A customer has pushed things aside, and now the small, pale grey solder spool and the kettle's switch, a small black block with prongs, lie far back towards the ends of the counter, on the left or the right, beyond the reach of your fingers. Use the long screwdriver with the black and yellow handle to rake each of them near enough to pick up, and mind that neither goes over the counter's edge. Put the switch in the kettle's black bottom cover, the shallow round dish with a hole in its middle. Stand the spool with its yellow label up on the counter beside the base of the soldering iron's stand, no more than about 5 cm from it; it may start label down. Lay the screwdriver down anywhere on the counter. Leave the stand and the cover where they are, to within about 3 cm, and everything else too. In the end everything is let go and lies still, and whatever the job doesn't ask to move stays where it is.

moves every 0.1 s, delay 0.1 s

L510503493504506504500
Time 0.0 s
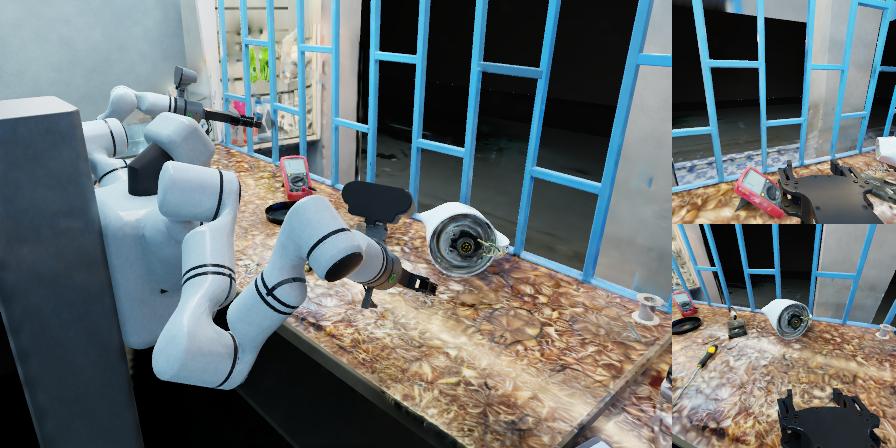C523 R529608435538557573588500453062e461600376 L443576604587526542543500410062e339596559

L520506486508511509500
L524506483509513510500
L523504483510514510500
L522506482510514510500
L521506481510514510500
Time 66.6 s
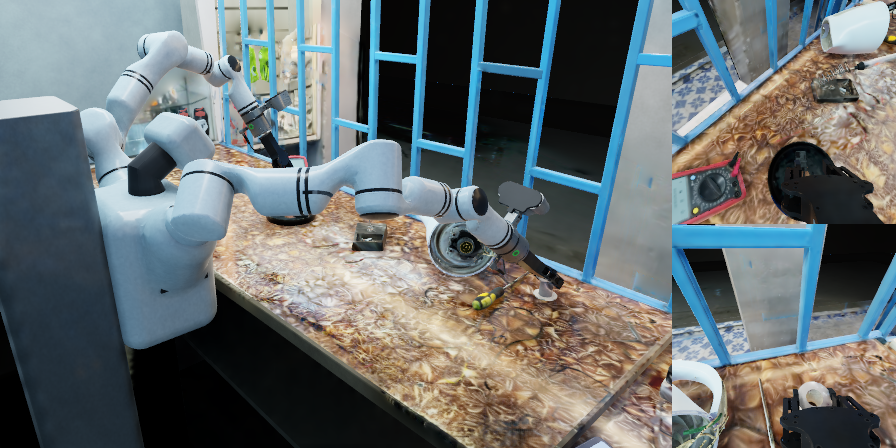C523 R609634486567564538549500413046e513562423 L467615593549587493485500401038e397525559

R500500499500500500460
R500500500499500500460
R495481496
R489462495e494476482
R496467495e496484486
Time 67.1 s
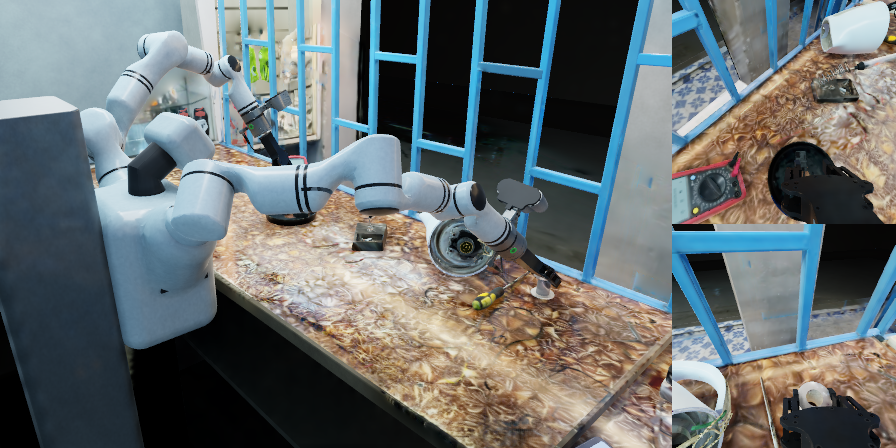C523 R606630486567565537548501412046e513560422 L467615593549587493485500401038e397525559

R501489494
R500503496
R500501500
hold
R485497501503500507490 L506495491496499495500
R470493502506501513490 L511490481492499490500
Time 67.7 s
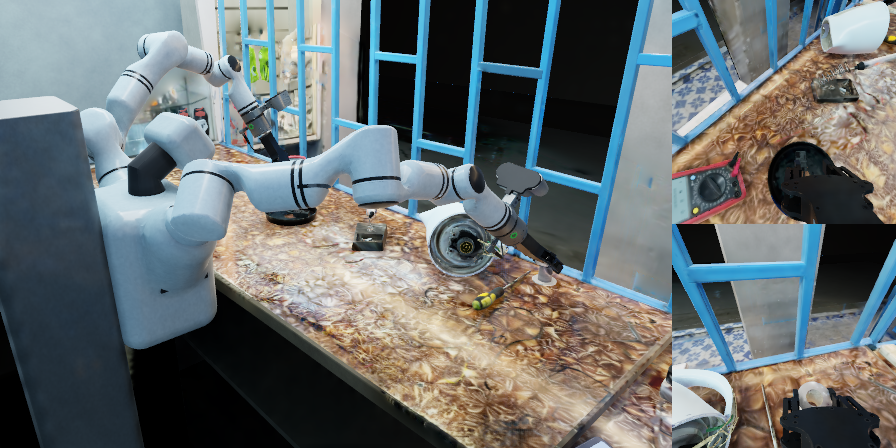C523 R605624485566565538549501413046e511556419 L468615593551586492485500401038e396525559

R476492500506502510490 L508492485493498491500
R477493499505501510490 L507492486493498491506
R469492500506501514490 L510489480491498489506
R477492500505502510490 L507491485492498492500
R477492500505502510490 L507492486493498491500
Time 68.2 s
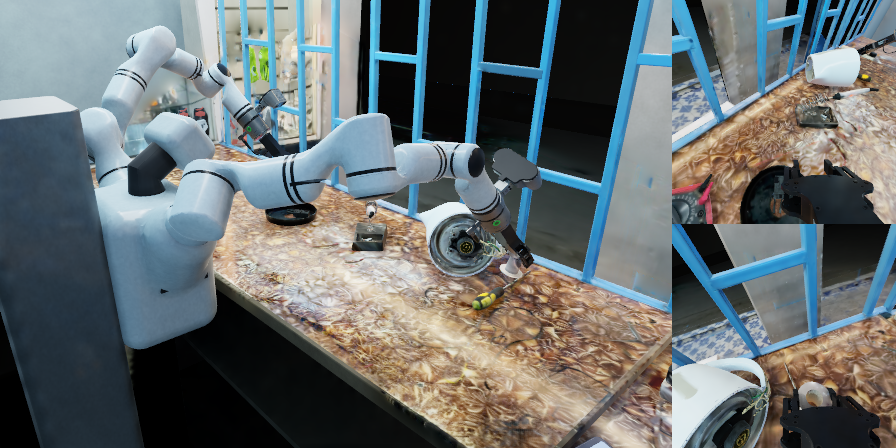C523 R591620486552573544545521413046e509551413 L473610583565574482486488402043e389524561

R469491502507501514490 L511489481491498488500
R477492501505501510490 L506492485492498492500
R478493500504502510490 L506492487493497492507
R470490505506501514490 L511489481491497489507
R478491504505501510490 L506493485492498492500
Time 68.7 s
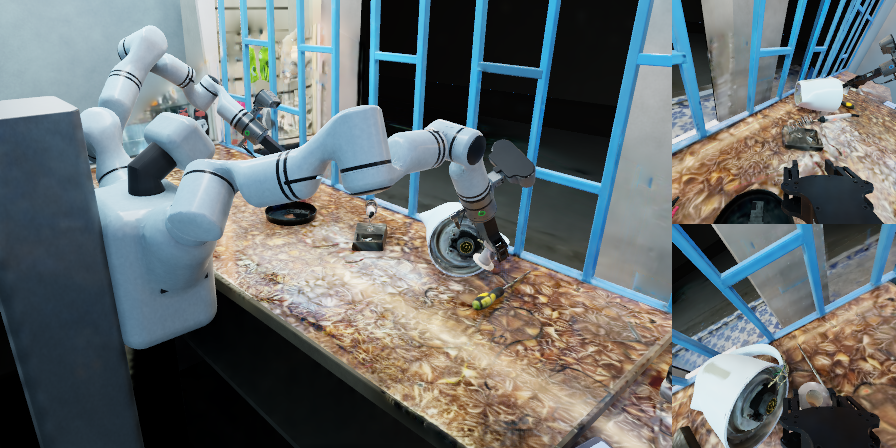C523 R577616488537578551537538415046e507548409 L479605573577558474484478404047e384526564

R479491503505502510490 L506494487492498492500
R471489506507501514490 L511489481491498489500
R480491505505501510490e500504497 L506494485492498493500
R482492505504502511490 L505495486492498492506
R474490510506501515490 L510489481491498488506
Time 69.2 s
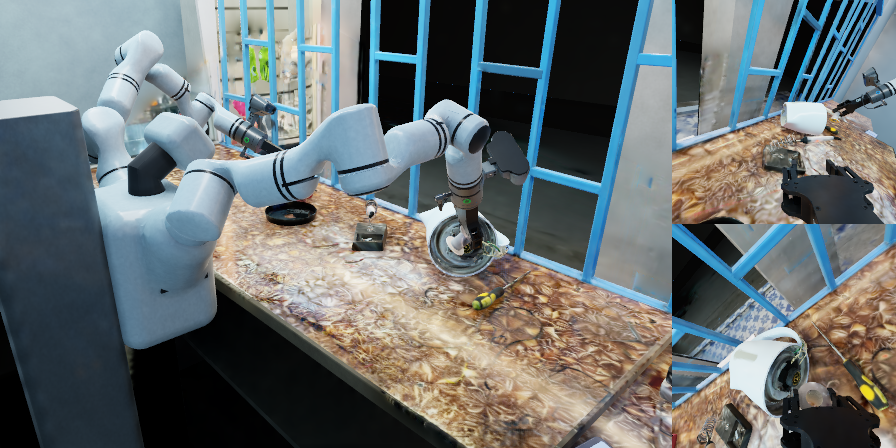C523 R566611491523578558527552419046e506547408 L483601565585543470483468407049e380529567

R481491509505501510490 L506495485491498493500
R482490513505501510490 L506496485491498493500
R476488517507501514490 L511489479490498489500
R483490514506501510490 L506495482491499493500
R484492515505501510490 L506496484492499493506e499519510
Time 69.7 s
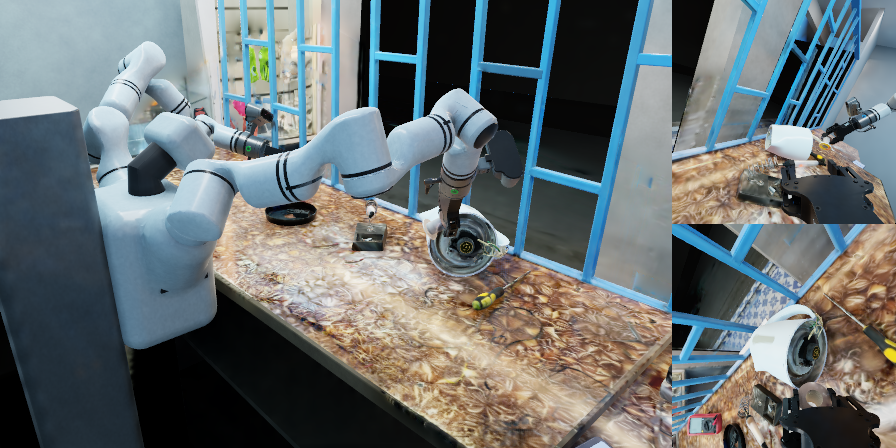C523 R553606497506575566511565425046e507549410 L488594556593520468478459411053e380537572

R479488521506501514490 L511490480491498489506e502527512
R483490518505500510490 L506497484491499493500
R485491519505501510490 L506497484491499493500
R481490524506502514490 L511489480491498489500
R484491521505500511490 L507494481491499493500
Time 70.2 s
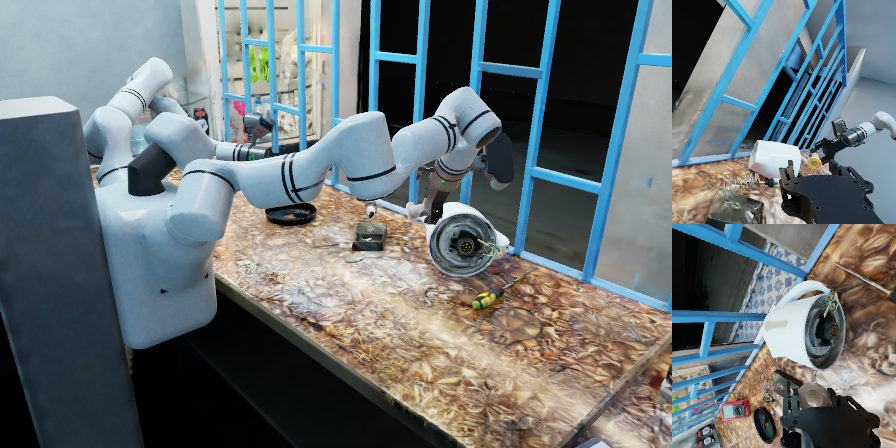C523 R545601506493569572495572431046e509551413 L493589547595499469472453416058e381546576

R485492521506500510490 L502501491495500498500
R482491526507502513490
R485493521505501511490
R485493522505500511490e505513511
R481492527507501514490
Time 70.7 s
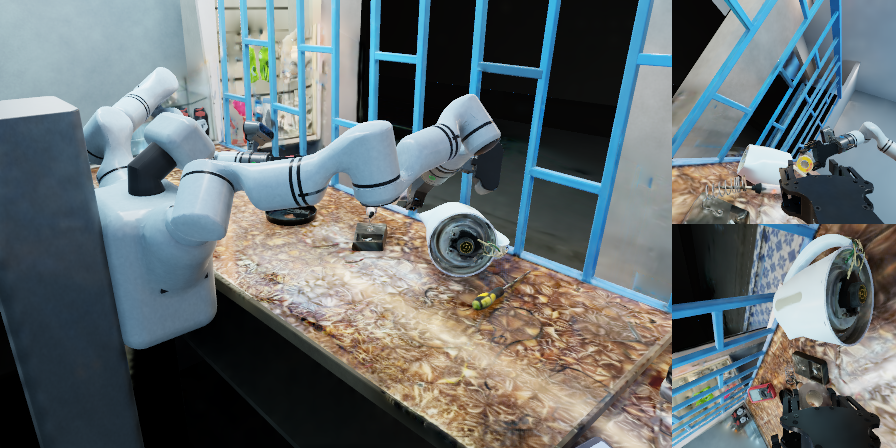C523 R537597517481559579478576438046e511555418 L494589544595494469471449419058e383552577

R483497520505501510490
R483497518505501511490
R478494522506502514490
R482497517505501511490
R482497514505501510490
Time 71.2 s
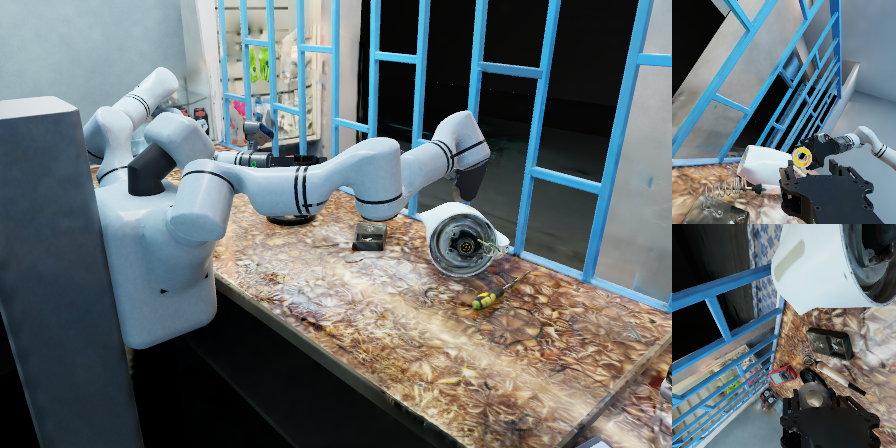C523 R527594528471545585460575447046e513561421 L494589544595493470471449419058e383552577

R481497514505502511490
R480497513505501510490
R490499507503501506490
R491499505502501505490
R490498506502501506490
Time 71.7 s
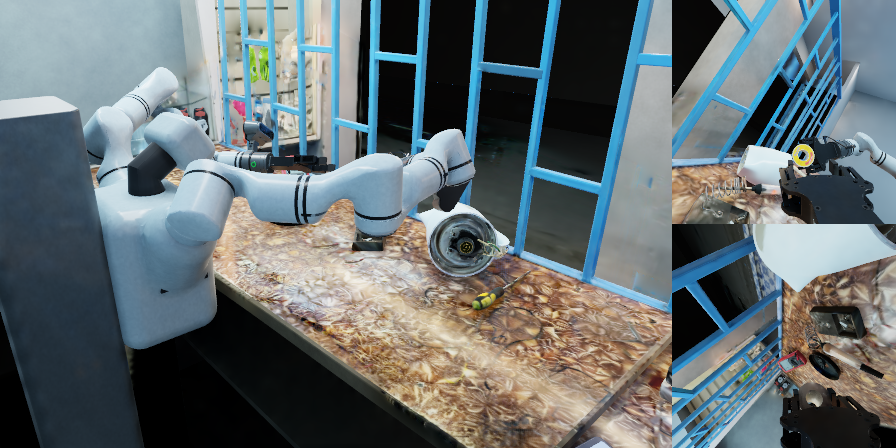C523 R519592533467534588448572453046e513566419 L494589544595493470471449419058e383552577

R489499506502500506490
R492499505502500505490
R493499504502501504490
R494499503502501503490
R495500503501500503490
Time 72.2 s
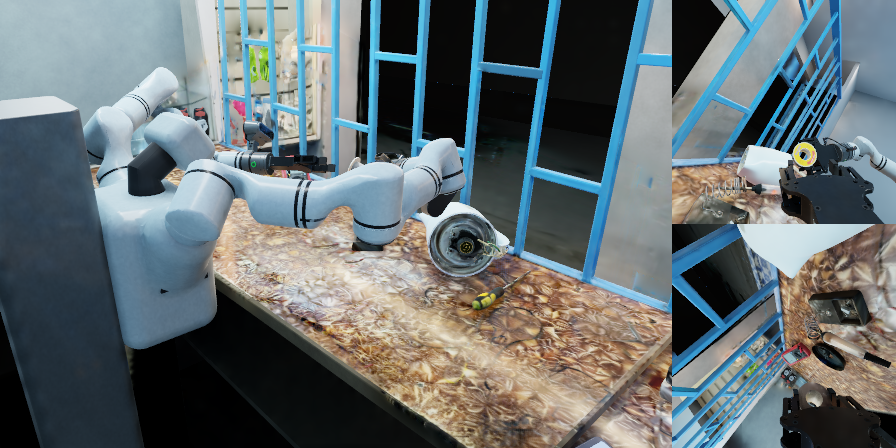C523 R515592535465529589443569456046e512569418 L494589544595493470471449419058e383552577

R496499503501500503490
R495499503501501503490
R495499503
R498500501
Re500506500
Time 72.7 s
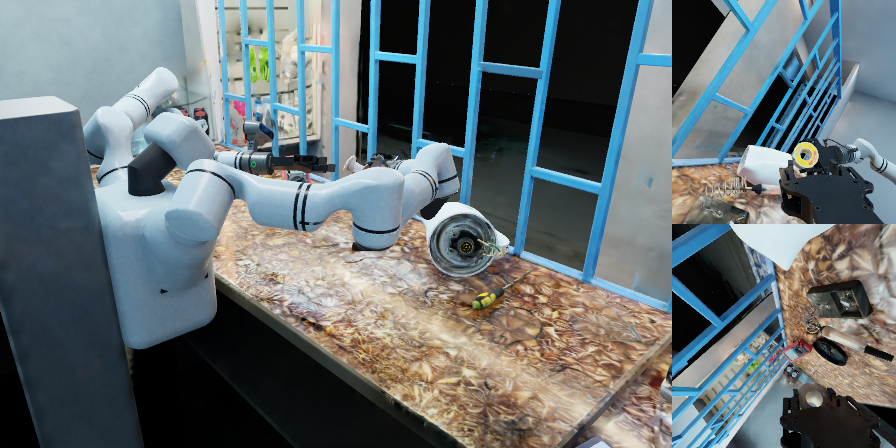C523 R512591537465526590439567457046e512571418 L494589544595493470471449419058e383552577

Re500506500
hold
hold
hold
hold
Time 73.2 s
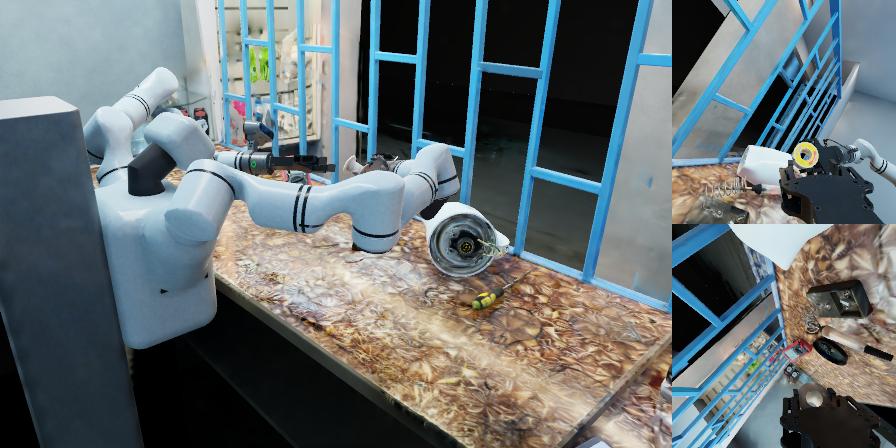C523 R512591537465526590439567457046e512572418 L494589544595493470471449419058e383552577

hold
hold
hold
L511499496
L520498492
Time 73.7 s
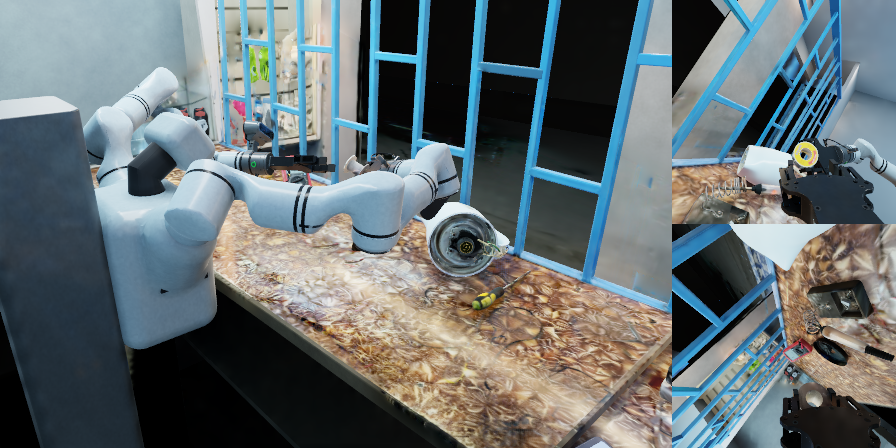C523 R513591537465526590439567457046e512572418 L495589544595493470471449419058e384552577

L521498489499501500500
L515500492
L512500494
L511500495
L510500495
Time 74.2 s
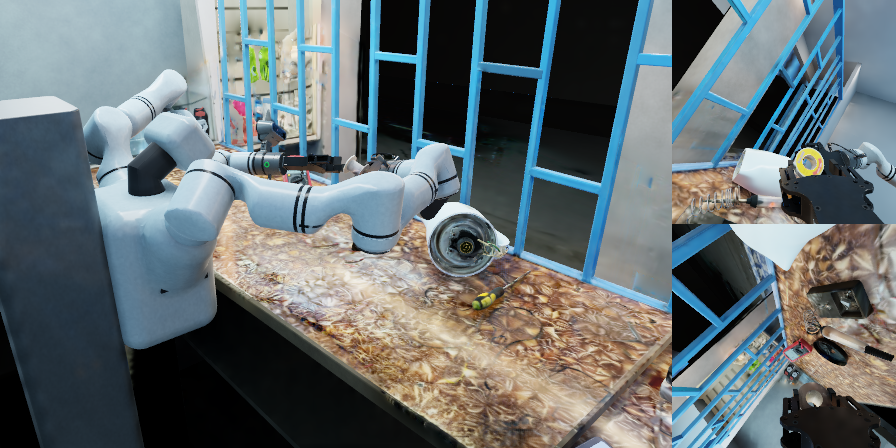C523 R513591537465526590439567457046e512572418 L503588541595493470470449420058e390554576

L508500496
L507500496
L505500497
L505500497
L506500497
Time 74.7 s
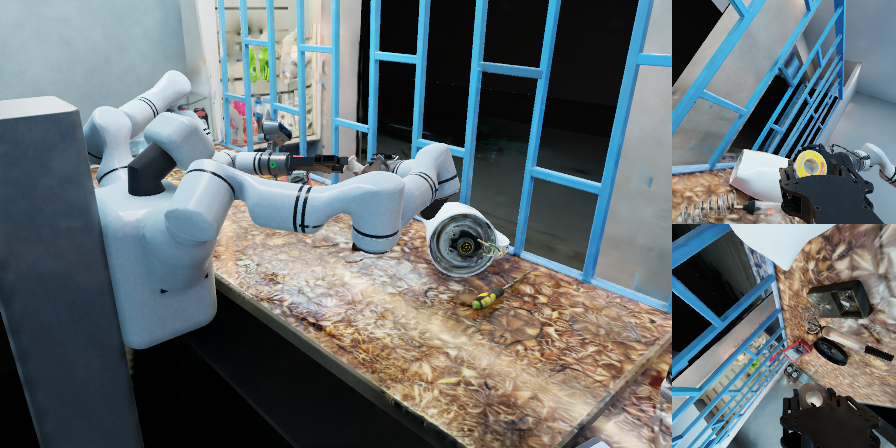C523 R513591537465526590439567457046e512572418 L507587539595493470470449420058e393554576

L505500497
L503501498500500501460
L501501499500500501460
L500500499500501500460
L500500499500501500460
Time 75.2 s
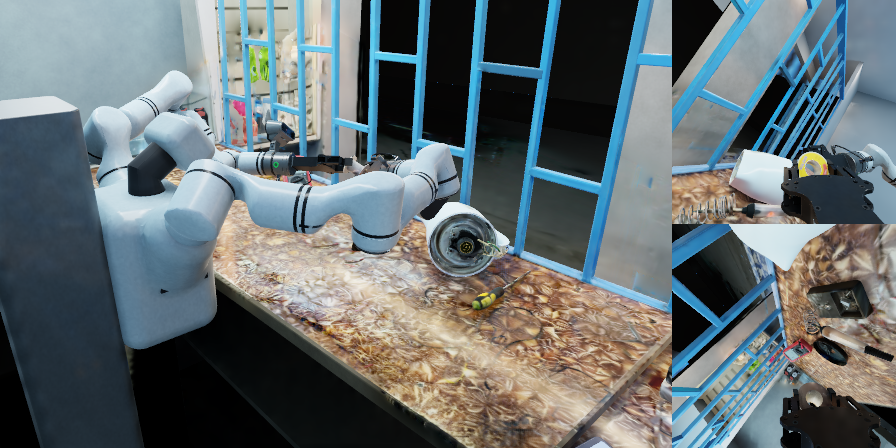C523 R513591537465526590439567457046e512572418 L508587539595493470471448420045e394554575

L500500499500500500460
L499500499500500500460
hold
hold
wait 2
R500500500501500500517
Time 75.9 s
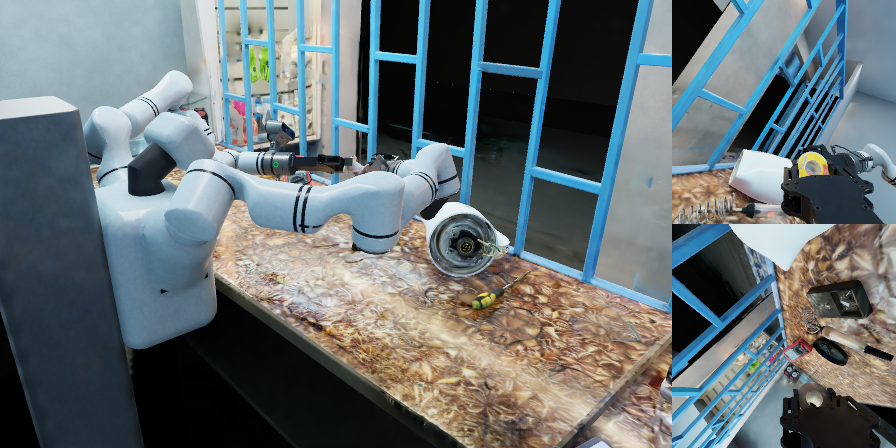C523 R512591537465526590439567457046e512572418 L508587539595493470471448420045e394554575

R500500500501500500517
R500500500500500500515
L501500502
hold
hold
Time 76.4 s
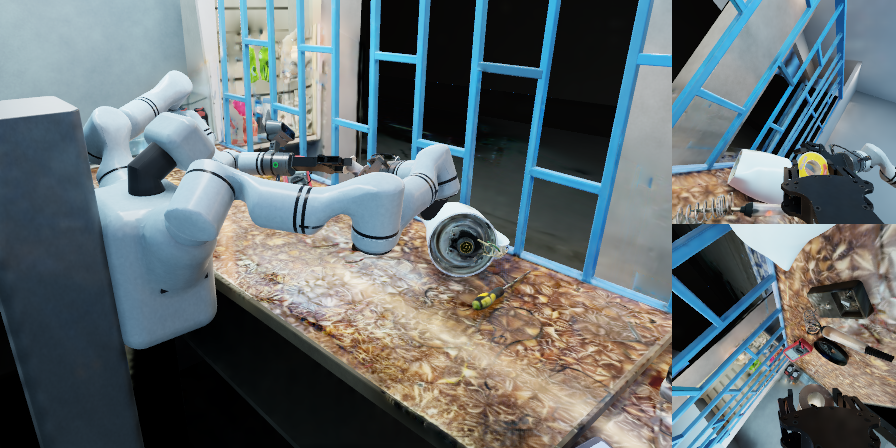C523 R513591537465525590439567458061e512572417 L508587538595493469470448420045e394554575

hold
R505496487 L499500501
R510492473 L498500501
R516491467 L491507503504500504490
R515492466 L484514504507500508490
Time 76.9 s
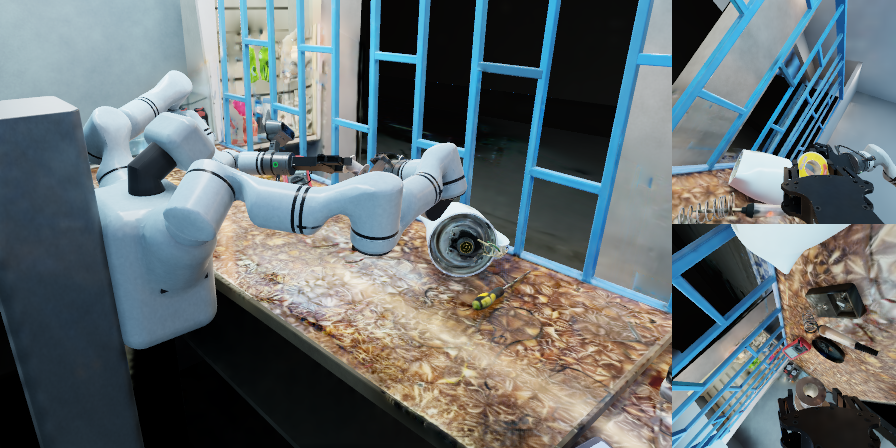C523 R515589530464525590440567457061e511571414 L507588539595494469471448419045e393553575

R510496480 L486519505510500512490
R505499494 L490521504512501513490
L491521507513501514490
L490523509513501515490
L491522513513501514490
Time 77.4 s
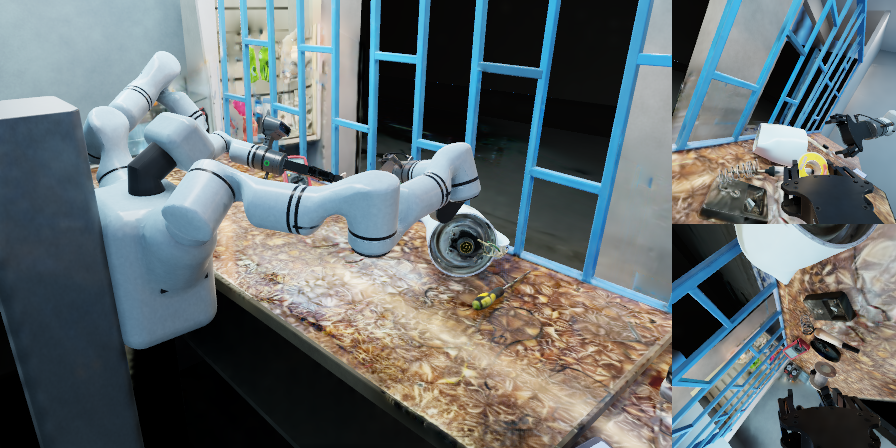C523 R518588523465525590439567457061e510570410 L501599542593522470481458411045e389541572

L491523515513501514490
L494522519513501514490
L496520520513502514490
L499517521514503514490
L502516519514504514490
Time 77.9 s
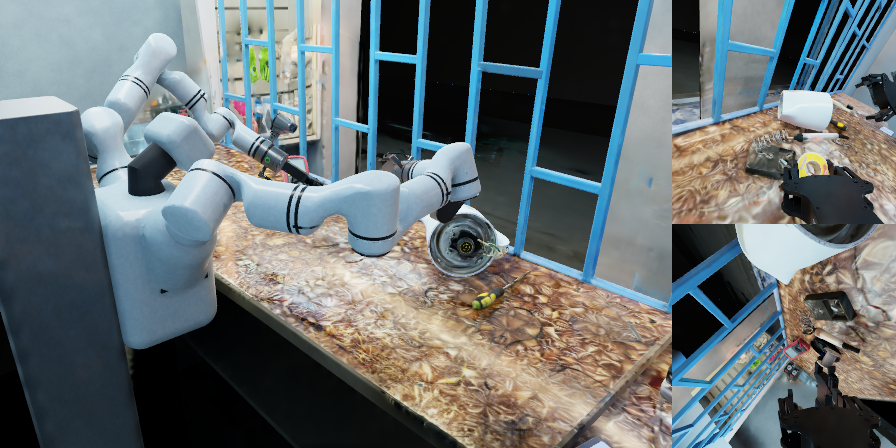C523 R518587523465525590439567457061e510570410 L496613551582552476490472405045e391531565

L506513517514505514490
L507512515513505514490
L506505505508505507490
L505505504507505507490
L502509511507502510490
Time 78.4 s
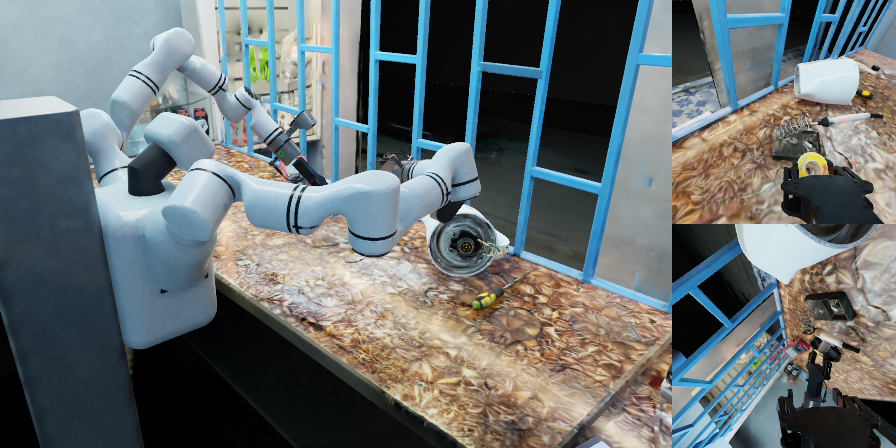C523 R518587523465525590439567457061e510569410 L497619560567572484491486401045e406524552

L506506510508503509490
L504505502505503505490
L503505504505503504490
L501505507504502505490
L503503507504501505490
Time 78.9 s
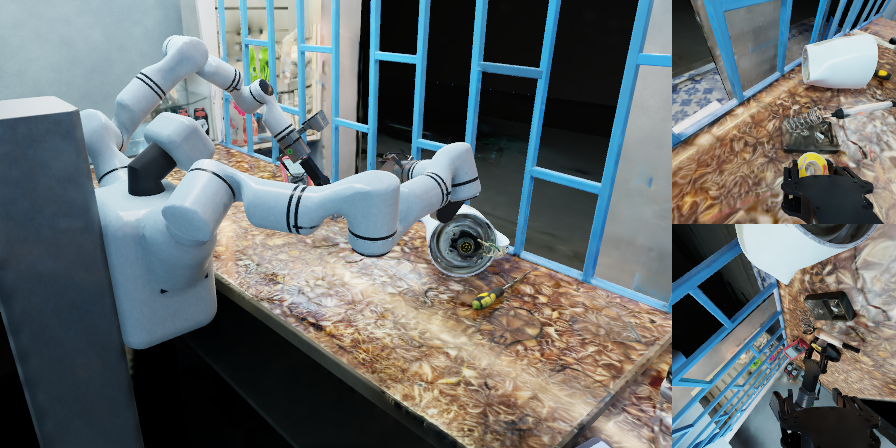C523 R518587523465525590439567457061e510569410 L499622565557581489489494401045e414526546

L502503504503501504490
L502503503503502504490
L501503505503501504490
L501503505504501504490
L500503504503501503490
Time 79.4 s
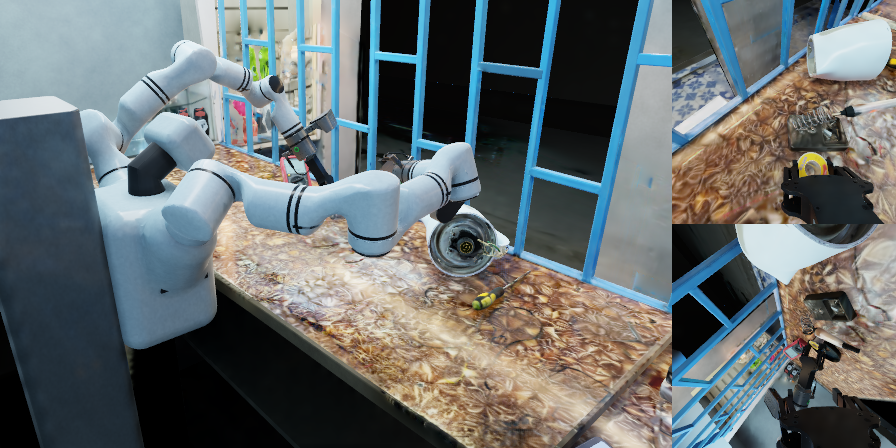C523 R518587523465525590439567457061e510569410 L500623567551586493489499401045e419529543

hold
hold
hold
hold
hold
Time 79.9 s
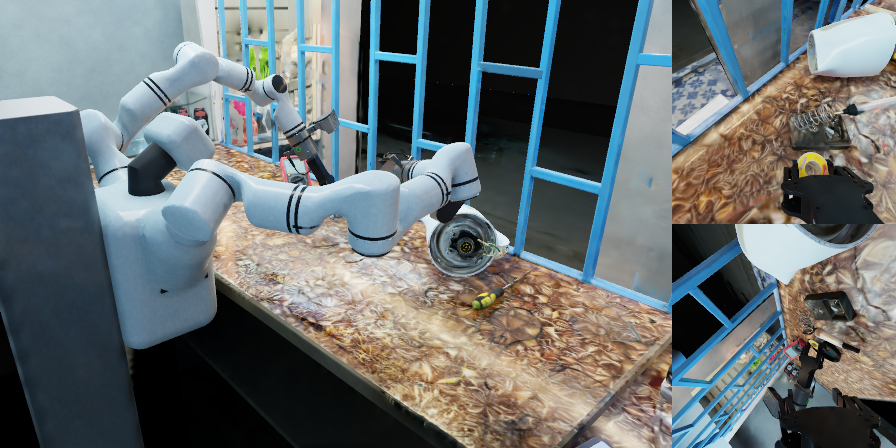C523 R518587523465525590439567457061e510569410 L500624568550587494488500401045e421530542

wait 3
L501510502
L502520503
L502523503
L502520503
L501514501
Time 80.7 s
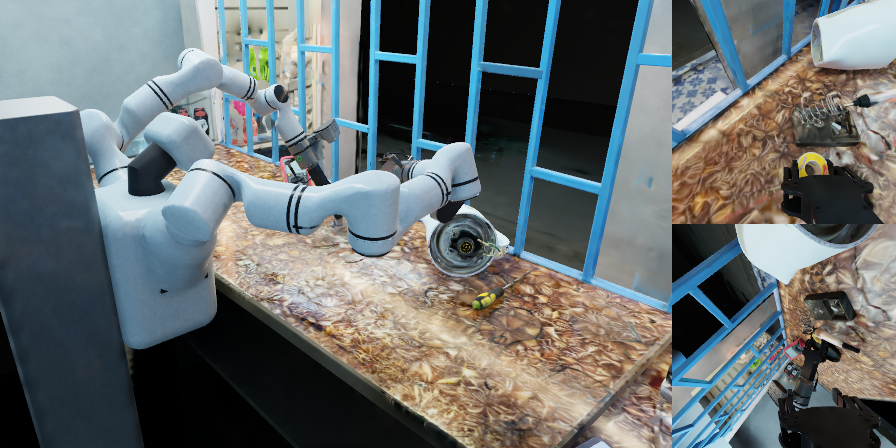C523 R518587523465525590439567457061e510569410 L500630569549587494488500401045e422533544

L501510499
L501504499499500500518
L501501499499500500518
L501500500500500499516
hold
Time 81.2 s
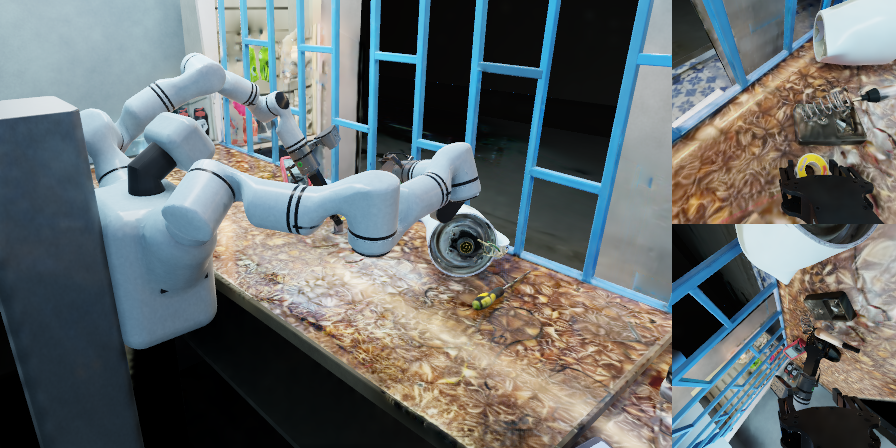C523 R518587523465525590439567457061e510569410 L500634570549587494488500401059e423536545

hold
L502498500
L501499499
L500499499
hold
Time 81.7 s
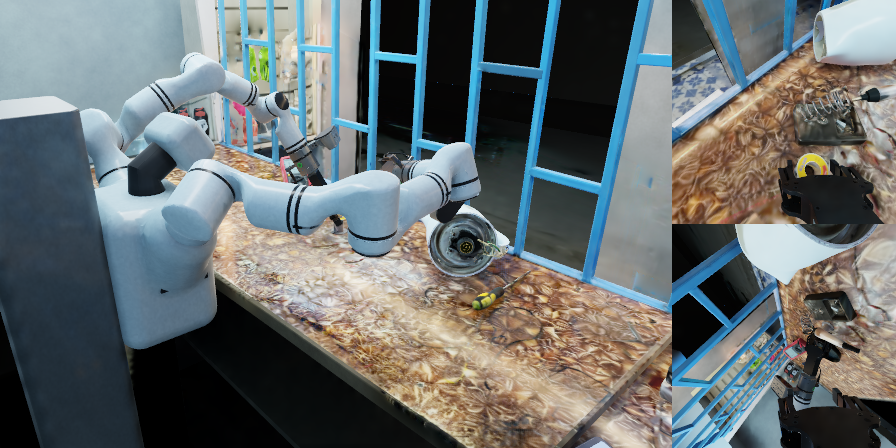C523 R518587523465525590439567457061e510569410 L500634569550587494488500401061e422535545

L494476501
L488454502
L489440503
L489439501
L494463501
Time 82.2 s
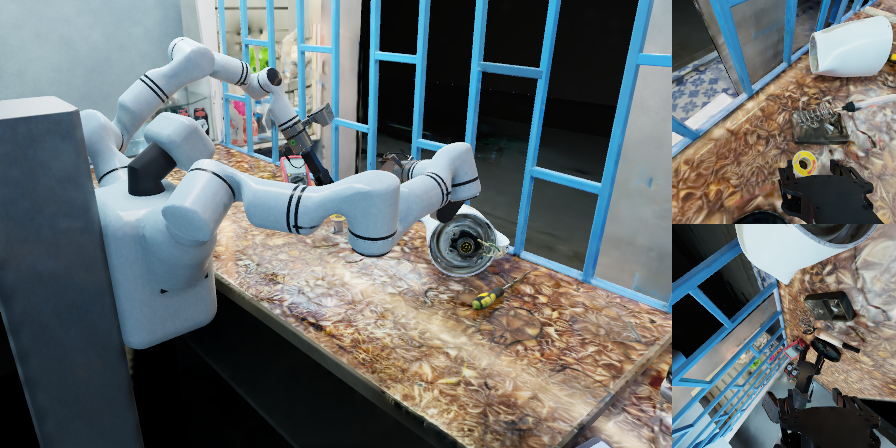C523 R518587523465525590439567457061e510569410 L496620570549587494488500401061e418527542

L499487501e493495502
L498501500
hold
hold
hold
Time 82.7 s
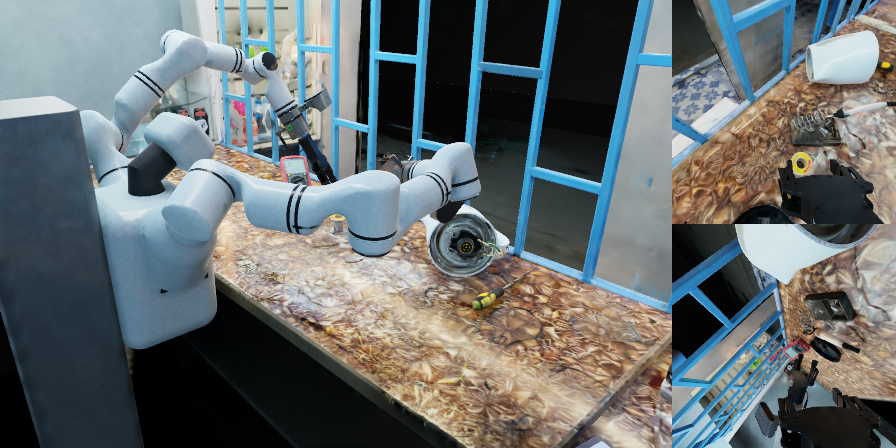C523 R518587523465525590439567457061e510569410 L495611570550586494488500401061e414523542

hold
hold
hold
hold
hold
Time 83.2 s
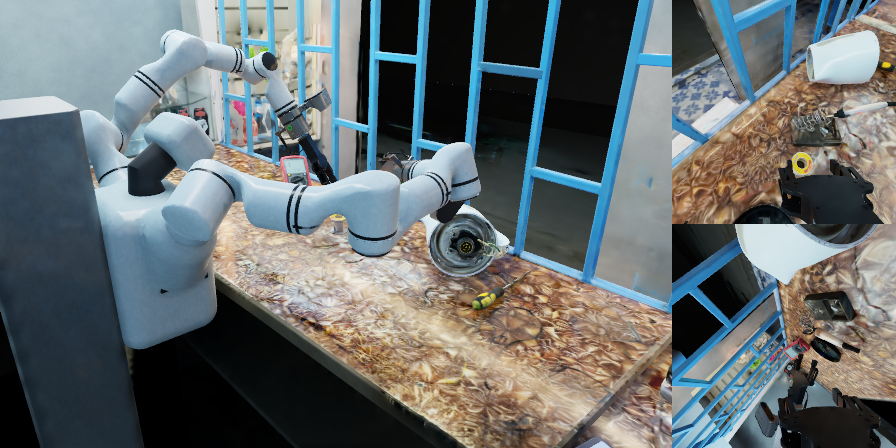C523 R518587523465525590439567457061e510569410 L495611570550586494488500401061e414523542

hold
hold
hold
hold
hold
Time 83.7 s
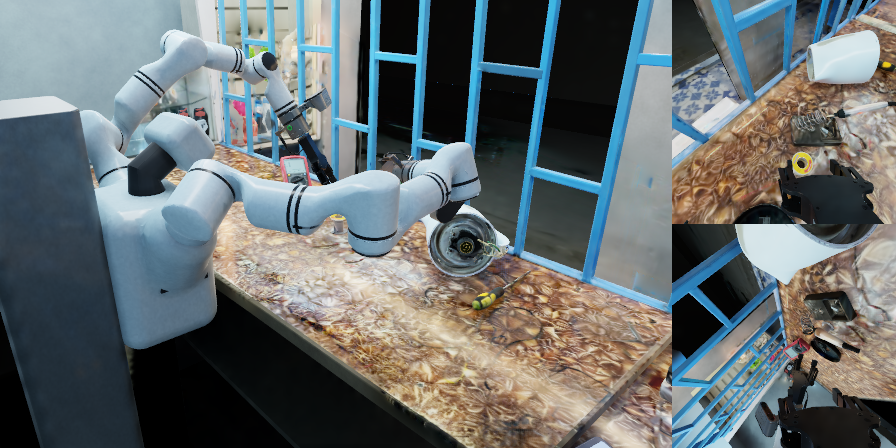C523 R518587523465525590439567457061e510569410 L495611570550587494488500401061e414523542

done
